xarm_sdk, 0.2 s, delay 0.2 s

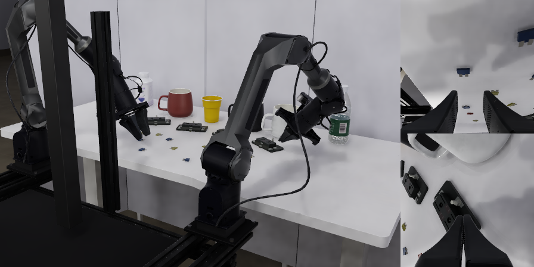R 426 -250 37, 22 68 -70, 32 -73 -61, 0. L 198 92 49, 4 -54 -84, 100 3 3, 29. Camera -826 -796 500, 79 53 -32, 56 -83 0
right.set_servo_cartesian([425.8, -249.8, 37.3, -139.2, -22.1, 5.4])
right.set_gripper_position(0)
left.set_servo_cartesian([198.3, 91.8, 48.8, 178.3, 32.9, 90.8])
left.set_gripper_position(250)

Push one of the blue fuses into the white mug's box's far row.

right.set_servo_cartesian([421.1, -249.6, 37.3, -137.9, -21.8, 5.0])
left.set_servo_cartesian([193.2, 93.6, 36.0, 179.2, 32.1, 91.4])
left.set_gripper_position(240)
